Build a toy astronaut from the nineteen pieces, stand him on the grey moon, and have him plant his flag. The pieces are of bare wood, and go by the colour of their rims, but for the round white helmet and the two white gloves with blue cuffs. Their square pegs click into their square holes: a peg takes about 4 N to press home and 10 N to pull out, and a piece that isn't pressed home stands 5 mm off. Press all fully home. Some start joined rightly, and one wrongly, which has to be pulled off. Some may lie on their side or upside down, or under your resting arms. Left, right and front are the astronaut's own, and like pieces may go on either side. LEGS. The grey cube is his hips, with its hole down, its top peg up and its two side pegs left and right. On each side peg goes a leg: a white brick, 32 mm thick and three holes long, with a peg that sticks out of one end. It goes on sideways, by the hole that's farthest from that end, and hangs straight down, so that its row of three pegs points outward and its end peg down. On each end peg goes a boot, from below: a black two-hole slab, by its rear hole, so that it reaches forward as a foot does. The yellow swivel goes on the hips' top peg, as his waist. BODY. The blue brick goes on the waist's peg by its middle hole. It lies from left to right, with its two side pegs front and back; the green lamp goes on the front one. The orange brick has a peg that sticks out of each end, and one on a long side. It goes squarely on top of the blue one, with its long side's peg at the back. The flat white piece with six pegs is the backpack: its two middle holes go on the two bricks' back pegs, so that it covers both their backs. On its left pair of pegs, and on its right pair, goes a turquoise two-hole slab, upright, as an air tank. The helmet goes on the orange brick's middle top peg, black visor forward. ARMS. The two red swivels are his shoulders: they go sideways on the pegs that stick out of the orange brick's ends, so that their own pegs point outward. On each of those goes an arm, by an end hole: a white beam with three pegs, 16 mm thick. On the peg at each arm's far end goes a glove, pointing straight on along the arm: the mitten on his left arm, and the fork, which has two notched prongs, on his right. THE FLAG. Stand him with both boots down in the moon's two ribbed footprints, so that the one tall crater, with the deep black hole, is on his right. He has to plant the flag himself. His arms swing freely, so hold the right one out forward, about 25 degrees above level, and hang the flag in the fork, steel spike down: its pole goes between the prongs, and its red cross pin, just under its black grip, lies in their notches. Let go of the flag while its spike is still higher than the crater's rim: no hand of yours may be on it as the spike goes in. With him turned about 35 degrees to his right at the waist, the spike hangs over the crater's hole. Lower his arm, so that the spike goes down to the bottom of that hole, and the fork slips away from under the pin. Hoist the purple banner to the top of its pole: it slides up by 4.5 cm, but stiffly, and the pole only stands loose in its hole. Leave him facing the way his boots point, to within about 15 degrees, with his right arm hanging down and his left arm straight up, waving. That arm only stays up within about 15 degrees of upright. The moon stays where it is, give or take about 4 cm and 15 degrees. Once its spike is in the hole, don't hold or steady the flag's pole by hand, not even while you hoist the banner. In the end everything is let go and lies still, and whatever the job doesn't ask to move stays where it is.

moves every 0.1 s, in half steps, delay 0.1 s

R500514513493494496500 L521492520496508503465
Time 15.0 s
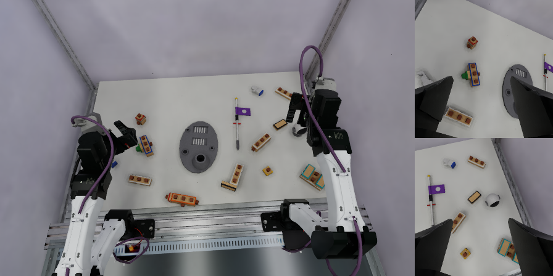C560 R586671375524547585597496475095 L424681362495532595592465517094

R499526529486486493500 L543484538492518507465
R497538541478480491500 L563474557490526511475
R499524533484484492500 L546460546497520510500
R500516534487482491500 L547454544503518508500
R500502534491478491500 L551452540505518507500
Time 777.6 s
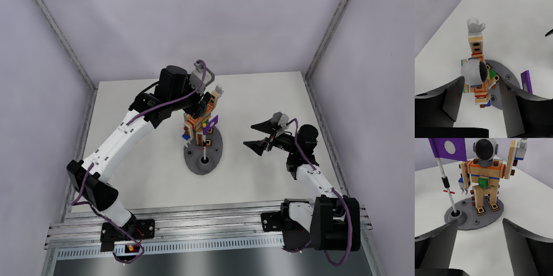C560 R538692367411500546546500589076 L496667386559551562565514426057

L523522548508484497500
L519514546509486496500
L513498536512488495500
L512490533512488495500
L511490531512488495500
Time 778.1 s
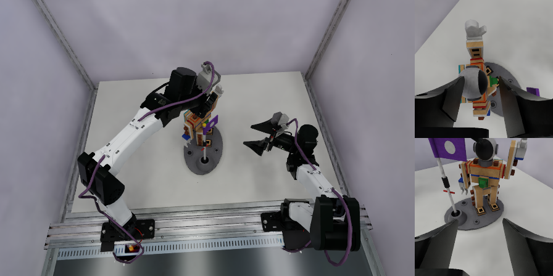C560 R538692367411500546546500589076 L499673390557553563567514427057

L512492533511488497500
L512490533511490497500
L513490531509490496500
L512490529509490496500
L508488524509490496500
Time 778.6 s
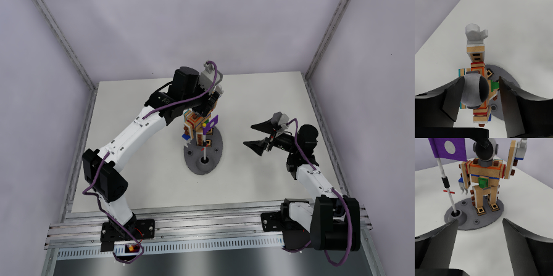C560 R538692367411500546546500589076 L501675393556553563568515428057

L505484521510490494500
L504482518512490495500
L504482518512490495500
L504482518511490497500
L502484517509490496500
L503486515509492496500
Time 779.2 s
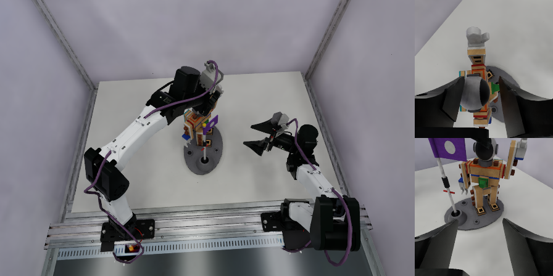C560 R538692367411500546546500589076 L502674394556552565568515429057

L503488513506494497500
L501494507505496498500
hold
hold
L499508497
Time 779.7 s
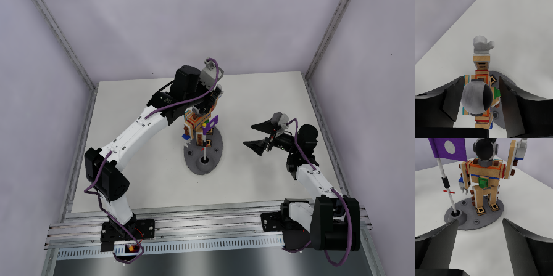C560 R538692367411500546546500589076 L502672396555548569571517432057

L497508496
L497508496
L497510496
L497510496
L497508496
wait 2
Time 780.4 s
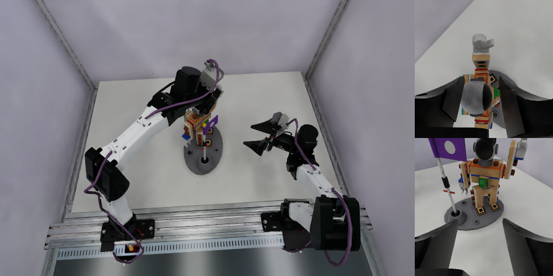C560 R538692367411500546546500589076 L502673396554549569571517432057

hold
L503500506498500499500
L509506514498496499500
L513508523
L518510530
L522502532
L522494532502496496500
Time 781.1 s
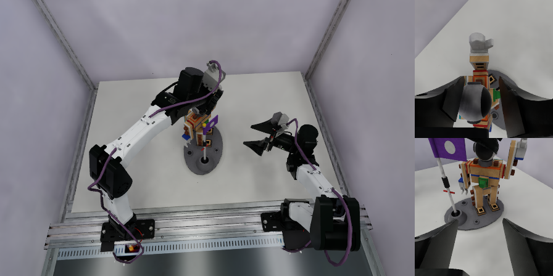C560 R538692367411500546546500589076 L504677398553551567571516432057

L520488531505496496500
L518488530505496496500
L514490525505496496500
L513488523505498496500
L512484524505498494500
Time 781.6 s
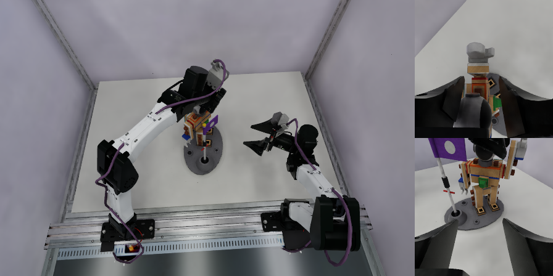C560 R538692367411500546546500589076 L506680401553552567571516432057

L516482526507498495500
L514480525507498495500
L515482523507498495500
L511482522507498495500
L510478521507498495500
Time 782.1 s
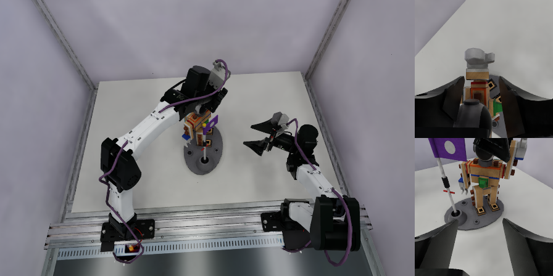C560 R538692367411500546546500589076 L508682403553553567571515432057

L509476518507498495500
L507474517507498495500
L505476516507498495500
L505476516507498495500
L504478513505498496500
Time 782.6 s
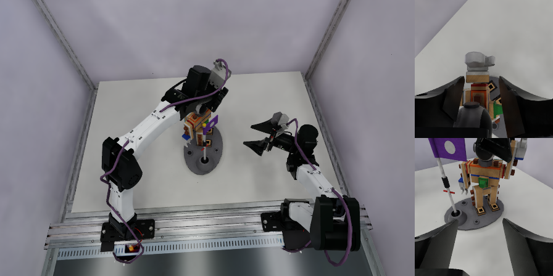C560 R538692367411500546546500589076 L509681404553552567571516432057

L503486508
L500496504
L498504499
L498506499
L498506499
L498506499
L499504497
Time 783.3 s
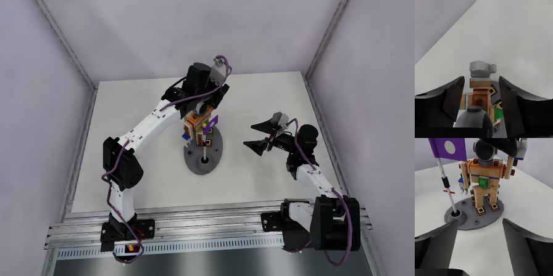C560 R538692367411500546546500589076 L510679405554549569572516432057

L499504497
L499504497
L498504499
L498504499
hold
L496508498499500502495
L492514498499500502495
L492516498499500502492
L492518498499500502492
L494510499500500500492
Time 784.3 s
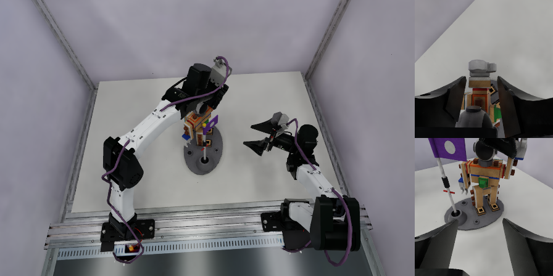C560 R538692367411500546546500589076 L510680405553550568572515432050

L493500501503500499492
L495496502504500497492
L495496502504500497492
L493494501504500497492
L493486501504500497492
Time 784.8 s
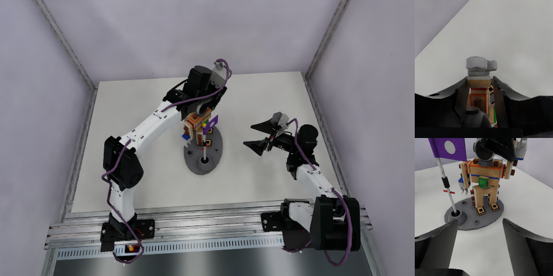C560 R538692367411500546546500589076 L509683405553551568572515432036

L493486496503500499492
L494488495500500500492
L497488494500500500492
L497488494500502500495
L497490494500502500506
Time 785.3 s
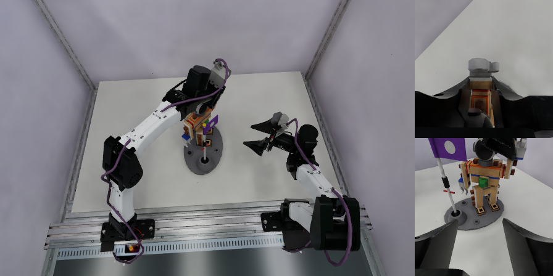C560 R538692367411500546546500589076 L509682406553550569572516433031

L498490495
L500490496
L502492496
L503494499
L503494499
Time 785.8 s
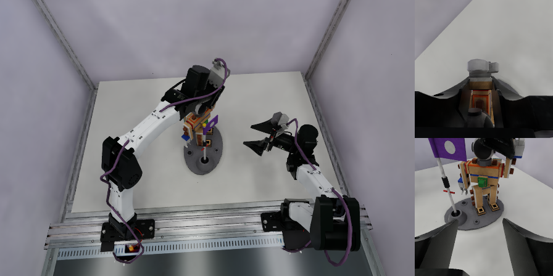C560 R538692367411500546546500589076 L508682405553551568572516433031

L504494500
L504494500
L504494500
L504494500
L502494501
L502494501
L502494501
L504494502
L492508507494486499500
L481522510485472499500
L475530518481462497500
L471538526479454496500
L475540535482452495500
L481542537485452494500
